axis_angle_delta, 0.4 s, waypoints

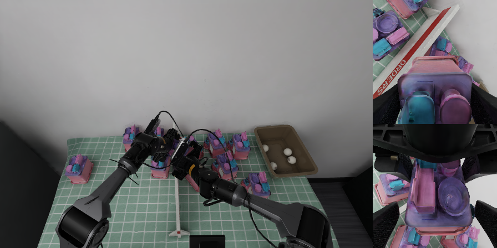R 348 30 263, 80 35 -49, 60 -54 59, 99. L 396 74 252, 51 -28 -81, 60 -56 57, 76. Camera -66 22 919, 66 -2 -75, -3 -100 -1

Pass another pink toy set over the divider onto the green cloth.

right position: 0.3 0.2 -0.1; rotation: 0.30 -0.42 0.86 0.5
left gripper: 6.0
